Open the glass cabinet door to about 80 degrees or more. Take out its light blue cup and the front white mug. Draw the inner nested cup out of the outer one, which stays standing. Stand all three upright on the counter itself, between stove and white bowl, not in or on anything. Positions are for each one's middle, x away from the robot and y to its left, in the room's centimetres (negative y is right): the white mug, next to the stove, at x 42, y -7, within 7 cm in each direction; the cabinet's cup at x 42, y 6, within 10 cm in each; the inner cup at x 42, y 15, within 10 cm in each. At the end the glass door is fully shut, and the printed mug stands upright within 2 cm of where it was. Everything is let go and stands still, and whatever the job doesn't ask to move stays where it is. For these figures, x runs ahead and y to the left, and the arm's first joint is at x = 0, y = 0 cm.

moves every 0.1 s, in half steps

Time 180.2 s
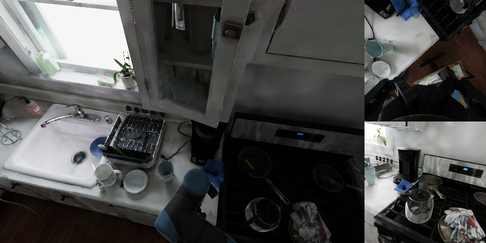C554 R509708292496600497559500419085

R507488511507492500500
R515476522512484500500
R525458540523472500495
R531448550529466498495
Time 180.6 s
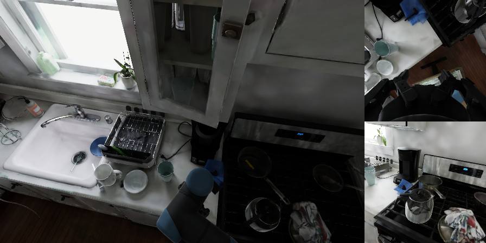C554 R512703297497600506568507427082

R536440558533458499492
R536440558534456497500
R536440558536454498494
R536442558538456499500
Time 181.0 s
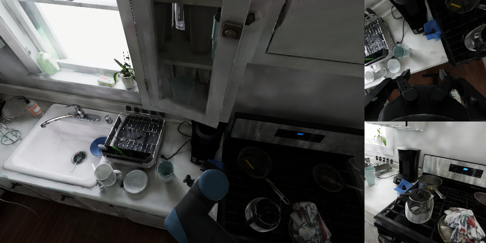C554 R518692307494596527585519451075

R536440558538454499494
R536442558538454499500
R536440558539452497493
R536440558539452497500
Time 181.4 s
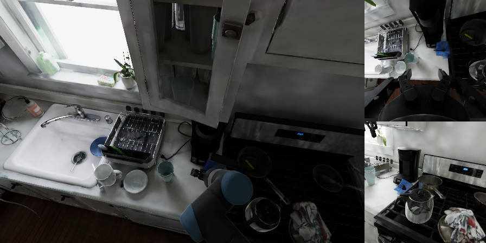C554 R524681318484587546595526483068

R536440558539450497494
R535442555538450499500
R535442555539450500494
R535440555539452500500
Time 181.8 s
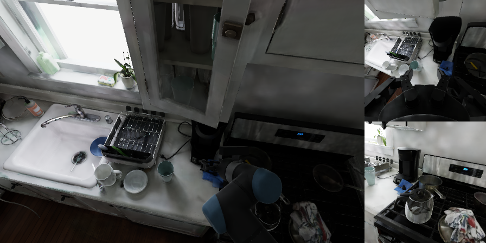C554 R530670328468575558595525520062

R536442558538454499493
R537442556538454499500
R535442555536454498494
R535440555536456498500
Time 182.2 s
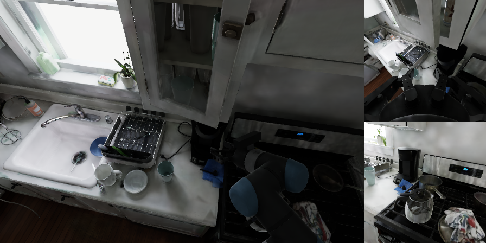C554 R536658338451561563585515551056

R535442555533460499494
R534446552532462500500
R528456544525468501495
R521466535519474499500
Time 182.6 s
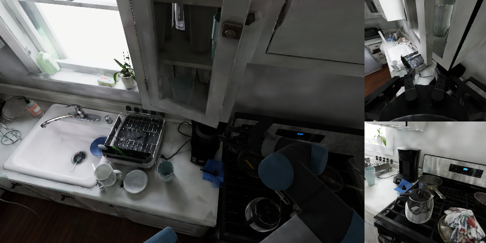C554 R542649347438550561571504570050

R515480522512484500500
R510488515509490501500
R503498506
R502502504
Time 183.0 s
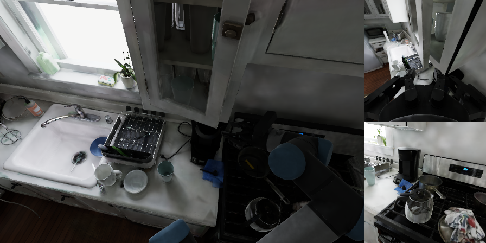C554 R543646349434547559567500574049

R501502503
R499502502
hold
hold
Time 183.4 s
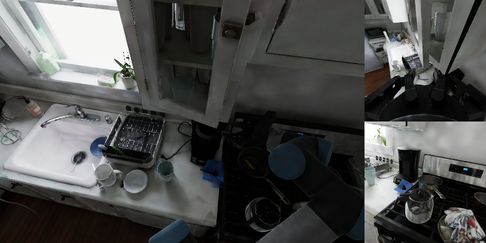C554 R543647349434547559567500574049

hold
hold
R491502507
R485502514
R471504525
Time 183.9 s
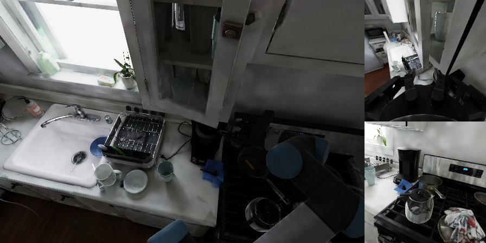C554 R542647351434546559567500574049

R464502530
R457502533
R457498533
R459498534
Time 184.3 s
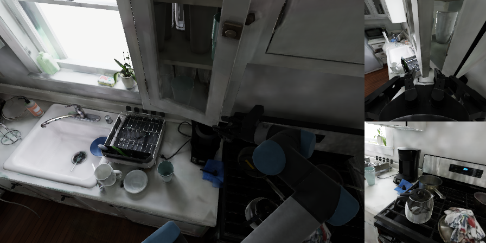C554 R535647357434546559567500574049

R459498534
R461498503498510499500
R462498473498518499500
R463496444500528500500
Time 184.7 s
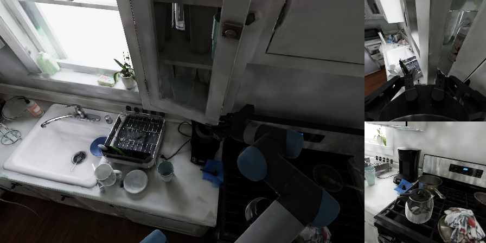C554 R529648357438547563572501570049

R465496440502528501500
R460498430500534500500
R453496426501536498500
R443498423500540500500
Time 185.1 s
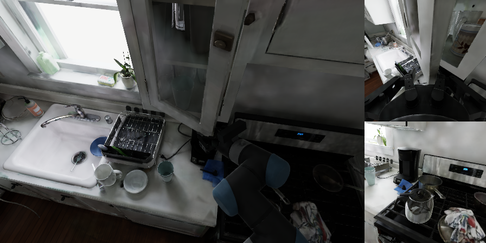C554 R521647345453547575585500553049

R438498424500540500500
R431500427500540500500
R428500430500540500500
R424500437500542500500
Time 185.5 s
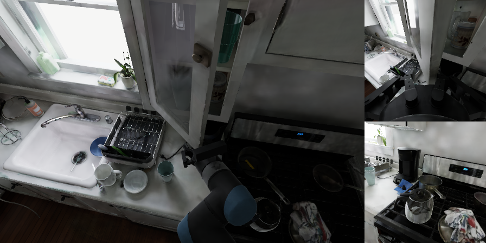C554 R509647332473547584595500531049

R421500440500542500500
R416500449500542500500
R414500452500540500500
R410500459500538500500
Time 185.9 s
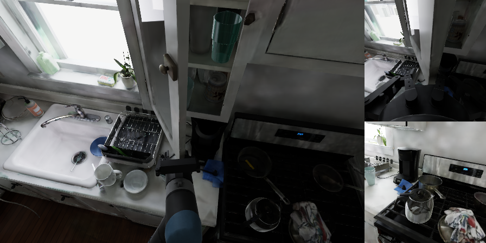C554 R494647323495547588600500505049

R408500463500534500500
R406500470500530500500
R406500475499526502500
R410502484500522500500
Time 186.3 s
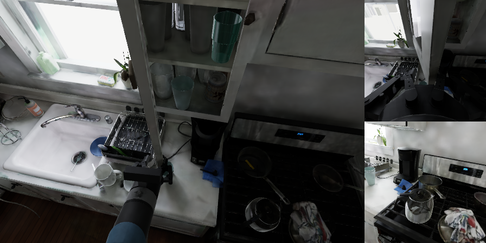C554 R477647318512547587599500487049

R413500491500520500500
R420500497500516500500
R428500500500514500500
R438500503502512501500
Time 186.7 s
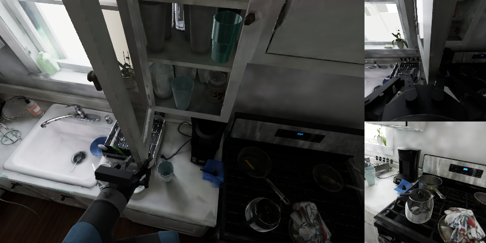C554 R463647317520547586597500477049

R444500504500512500500
R456498504500510500500
R465498505500508500500
R479498504
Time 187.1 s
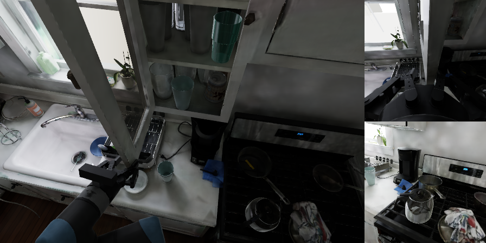C554 R455647318525547585596500472049

R486498504
R496498500
hold
hold
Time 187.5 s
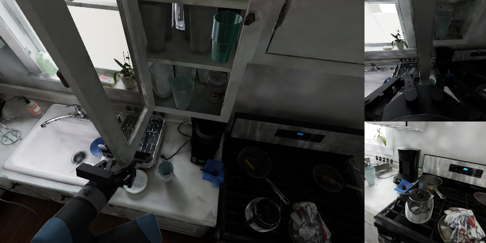C554 R454647318525547585596500471049

hold
hold
hold
hold
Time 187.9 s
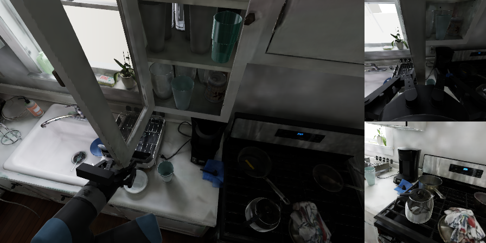C554 R454647318525547585596500471049

hold
hold
R495500485
R491500472
R485500447
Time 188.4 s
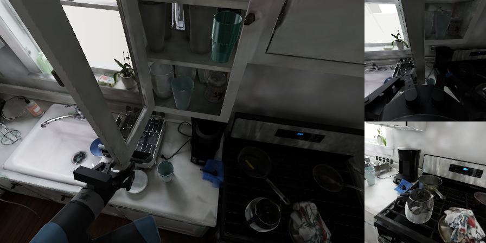C554 R453647315526547585596500471049

R483502434
R485502426
R492502430500502500500
R544502445501512498500
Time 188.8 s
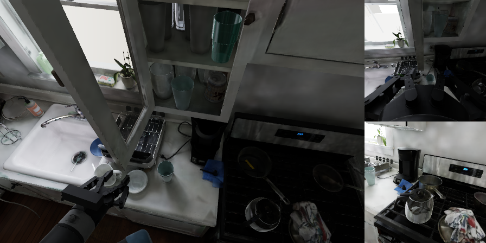C554 R451647303526547584595500470049

R589502459503520499500
R627504470503526499500
R628504471503524499500
R619502495504516498500
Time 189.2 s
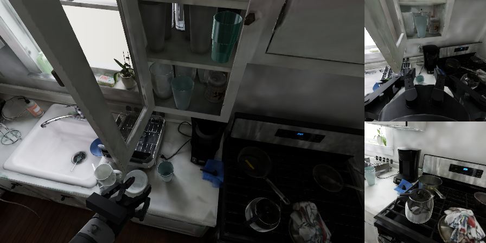C554 R472647297538545581590500457049

R604500519504506498500
R578498569504490498510
R561498598504478498510
R549498622505470499517
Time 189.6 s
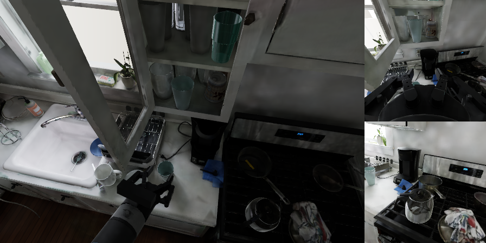C554 R486646309533542584593500463059

R548500623504470500508
R548500623503470499514
R548500623504470498508
R548498623504470498514
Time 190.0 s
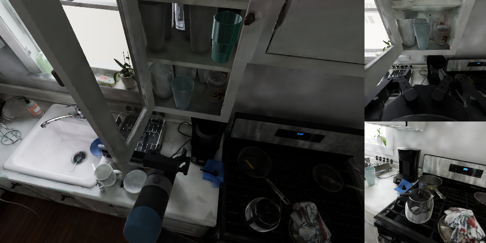C554 R494645331517539590598501481074

R547498622504470498508
R541496617503472499510
R536498609503474499500
R528500595502478501500
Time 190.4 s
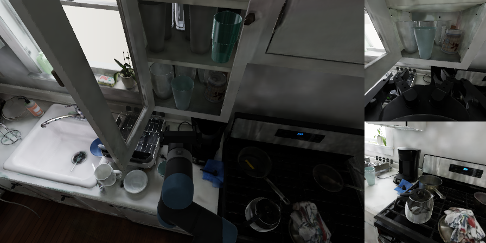C554 R501644352501538593600500498084

R521500587500482500500
R515500569500486500500
R512500558501488498500
R508502535501492498500
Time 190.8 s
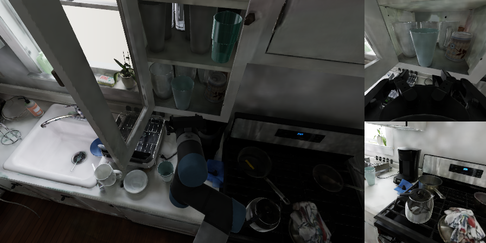C554 R503644364493537592600500507084

R506502522
R504502509
R502502504
hold
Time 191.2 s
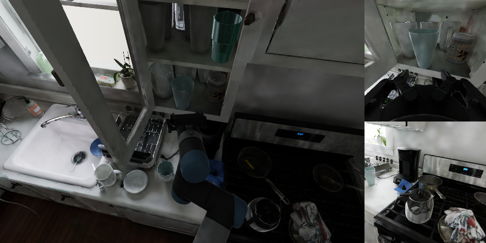C554 R504644366492537592600500508084

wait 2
R500500512
R499500522
R496500539
R493500547
R492500553
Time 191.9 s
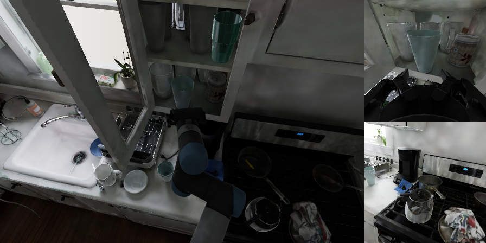C554 R503644372492537592600500508084

R493500552
R496500551
R496500551
R497500549
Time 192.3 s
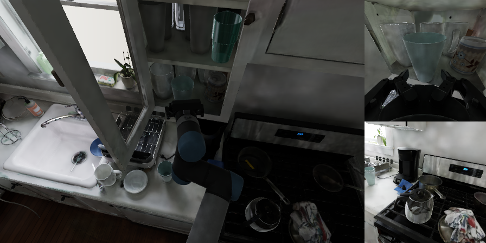C554 R502644381492537592600500508084

R496500546
R497500537
R496502530
R498502520
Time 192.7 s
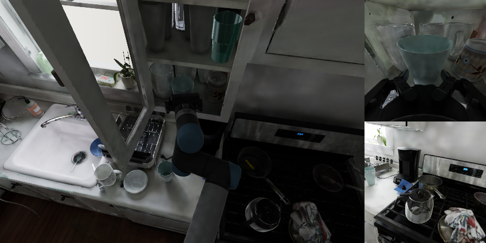C554 R501644387492537592600500508084

R499502513
R500500507499500502460
R500500504499500502460
R501500503500500500460
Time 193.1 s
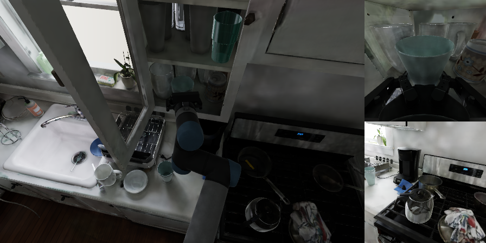C554 R501644388492538592600500508067

R501502503500500500460
R502502501500500500460
R500504500500500500460
R500502500500498500460
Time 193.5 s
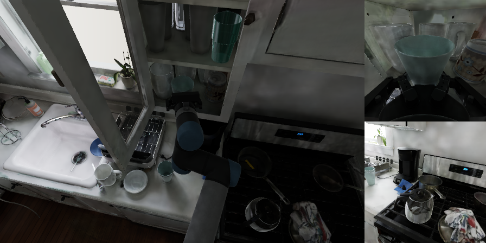C554 R501644389492537592600500509065

hold
hold
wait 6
R501494498
R500486496
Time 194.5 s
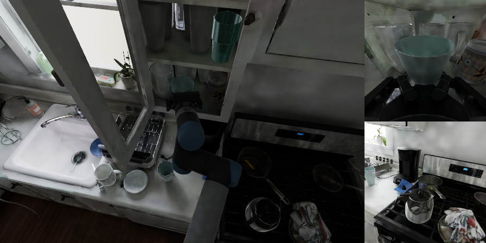C554 R501644389491538592600500509065

R501482478
R503478460
R505482436
R505488424
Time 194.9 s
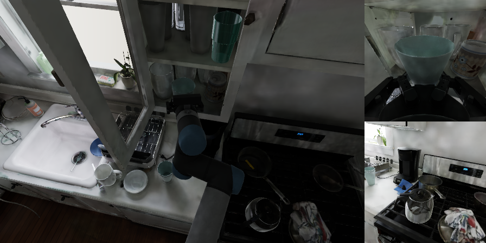C554 R502642381491538592600501509065

R506494411
R506492406
R509500406501502498490
R508508407501504498490
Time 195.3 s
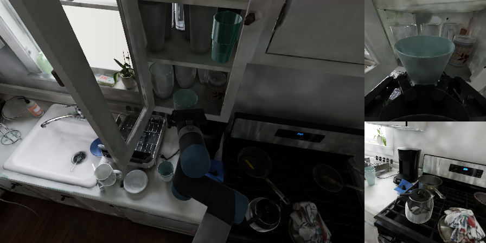C554 R504642365492538592600500509065

R508548423501512498490
R508578440502520501490
R508608454502526501490
R509612457503528499490
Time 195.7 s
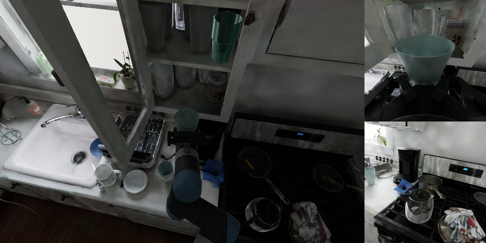C554 R505658355503538592600501496065

R508618458501528498490
R508618458501528498490
R507618460500528500490
R508618458503528499490
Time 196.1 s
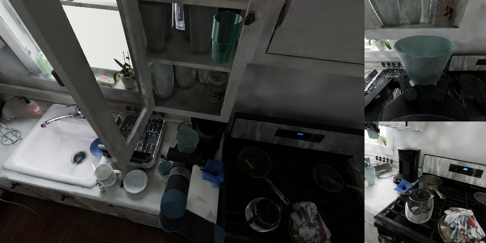C554 R507680348520538590598500479065

R509618461502530501490
R510620459503530499490
R509620461500528500490
R510622459501528498490
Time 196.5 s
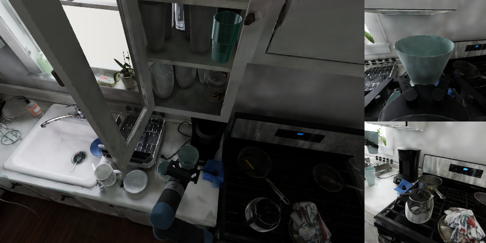C554 R509702341536538585592500461065

R507620465500526500490
R505620468500524500490
R497620477500518500490
R493620484500512500490
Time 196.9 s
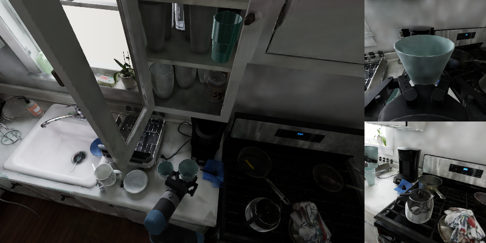C554 R510724335548538579586500449065

R485620494502506501490
R484616500
R479618504
R481616505
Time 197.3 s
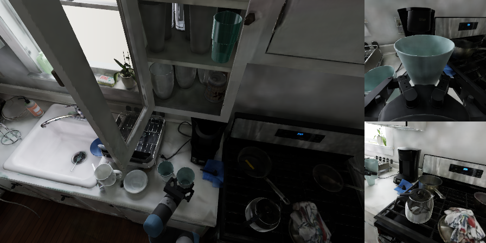C554 R507746335549538579585500447065

R482608503
R486598504
R491582504
R495570501
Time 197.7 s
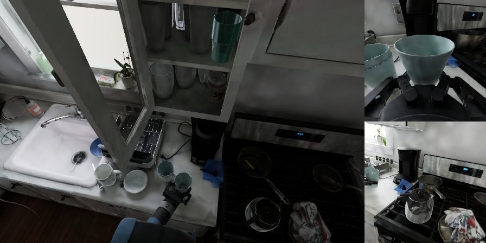C554 R505763335549538579585500447065

R497548501
R499538502
R499522502
R499514502
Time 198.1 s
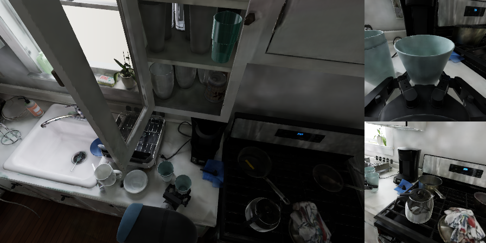C554 R505770335549538579585500447065

hold
hold
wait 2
R501500503
R501502503
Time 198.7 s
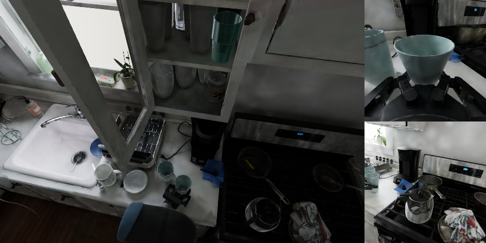C554 R505770335549538579585500447065

R499504502
R500506500
R500506500
R500506500
